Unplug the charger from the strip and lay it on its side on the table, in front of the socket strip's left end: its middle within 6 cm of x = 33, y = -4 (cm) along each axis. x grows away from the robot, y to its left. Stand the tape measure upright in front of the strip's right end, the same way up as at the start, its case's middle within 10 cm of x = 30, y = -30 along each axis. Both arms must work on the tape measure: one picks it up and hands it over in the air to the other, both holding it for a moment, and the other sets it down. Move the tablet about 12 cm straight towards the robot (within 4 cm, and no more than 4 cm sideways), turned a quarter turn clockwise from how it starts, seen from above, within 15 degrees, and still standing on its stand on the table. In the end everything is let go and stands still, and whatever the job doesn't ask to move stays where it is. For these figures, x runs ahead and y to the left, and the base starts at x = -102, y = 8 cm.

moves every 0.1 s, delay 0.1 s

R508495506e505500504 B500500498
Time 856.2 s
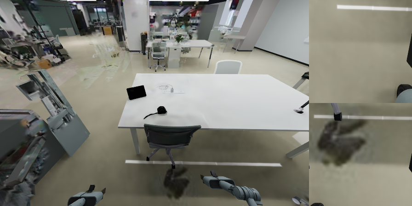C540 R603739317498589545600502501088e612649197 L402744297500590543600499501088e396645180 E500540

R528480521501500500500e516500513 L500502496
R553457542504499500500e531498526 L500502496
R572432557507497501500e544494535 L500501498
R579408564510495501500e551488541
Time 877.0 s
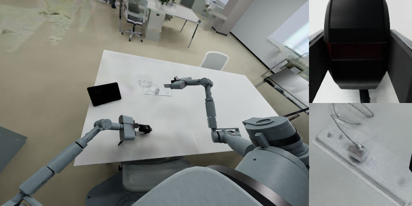C553 R576653415453572551572498569088e638629298 L534686320581554521524501403045e435625225 E466560

L500491501
L500491501
L500488500
L500485500
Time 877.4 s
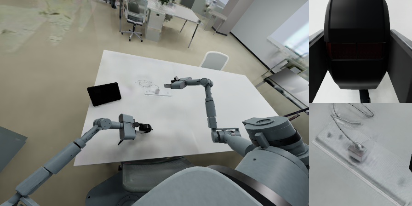C553 R576653415453572551572498569088e638629298 L534681320581554521524501403045e433625225 E466560

L500491500
L500497501
hold
hold
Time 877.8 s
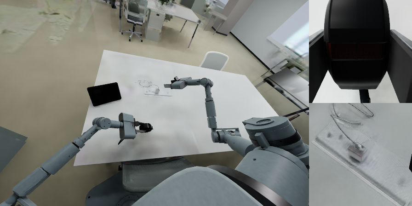C553 R576653415453572551572498569088e638629298 L534679320581555521524501403045e431625225 E466560

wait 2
L497494499e496500499
L491479494500502500490e488501497
L484465489500503500490e479502495
L479458485501503500490e474502493
L480462483501503500490e475502493
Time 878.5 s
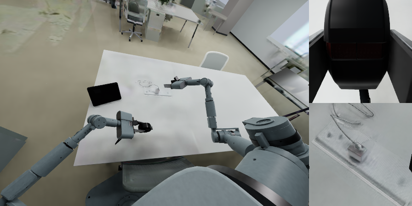C553 R576653415453572551572498569088e638629298 L529669316582554518521500402045e427626224 E466560

L486475488500502501490e483500496
L493490495e493500499
L498498500
hold
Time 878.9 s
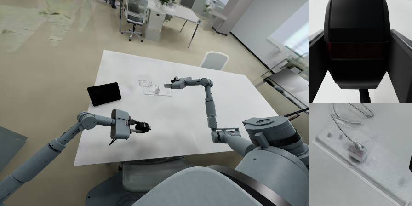C553 R576653415453572551572498569088e638629298 L525660312582555516519501402045e421626222 E466560

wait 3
B500499506
B499498511
B499496516
B498496519
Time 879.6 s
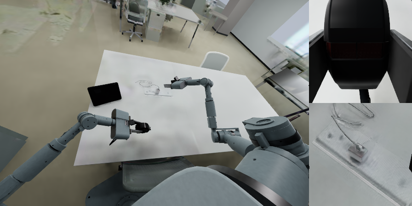C553 R574653415453572550572498570088e638629299 L524660312582555517520501402045e421626221 E466560

B497495520
B497495521
B497495521
B496496521
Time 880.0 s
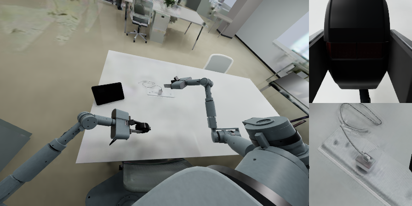C553 R572656414453572551573498569088e635633298 L521664312582555516519501402045e417630222 E466560

B496496521
B496496521
B496496521
B496496521
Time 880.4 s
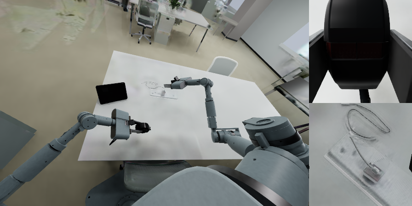C553 R569653414453572551572498569088e632630298 L519661311582555516519501402045e415627221 E466560

B495496521
B495496521
B495496521
B496496521
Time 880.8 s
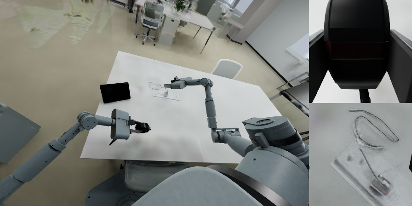C553 R570653416454572551573498569088e632629299 L519660313582555516518501402045e414626223 E466560

B496496521
B496496521
B495496521
B495496521
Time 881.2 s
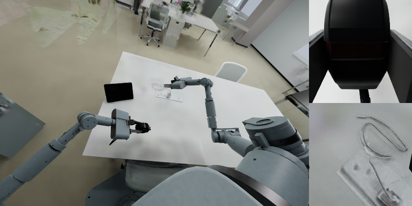C552 R575650415453572550571498570088e639627299 L525658311582555517520501402045e423624220 E466560

B495496521
B496496521
B496496521
B496496521
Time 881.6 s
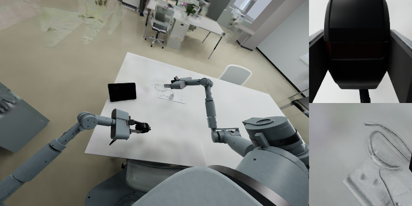C552 R575650415453572550571498570088e639627299 L525658311582555517520501402045e423624220 E466560

B496496521
B496496521
B496496521
B495496521
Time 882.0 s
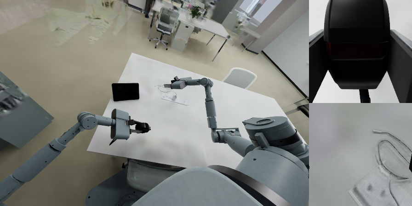C553 R572655414454572551573498568088e634631297 L521662312582555515518501402045e416628222 E466560

B495496521
B495496521
B496496521
B496497521
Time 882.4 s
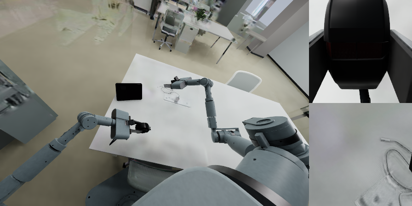C553 R572655414454572551573498568088e634631297 L521662312582555515518501402045e416628222 E466560

B496497521
B496496521
B496497515
B497498510
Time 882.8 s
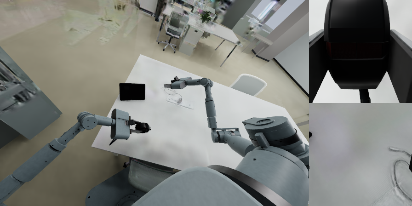C552 R568650413453572550572498570088e632627297 L519658310582555517520501402045e415624219 E466560

B498499505
hold
hold
hold
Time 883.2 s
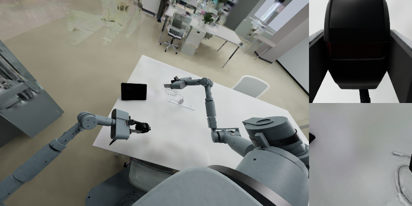C552 R570650413453572551572498569088e633627296 L519658310582555516519501402045e415624220 E466560

hold
R492499492500497499500e501501498
R472496469500489498500e503501494
R449493438500479497500e507502490
R435494408499471495500e510501486
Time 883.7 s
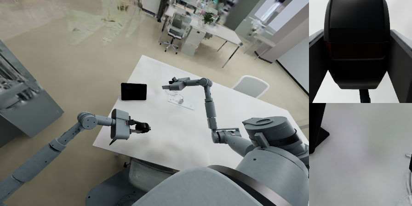C552 R561649403449573545564497577088e634627295 L519658310582555516519501402045e415624220 E466560

R433497382499465494500e511501484
R442499363498461494500e512501482
R458500358497461494500e512500484
R476500369497465495500e511499486
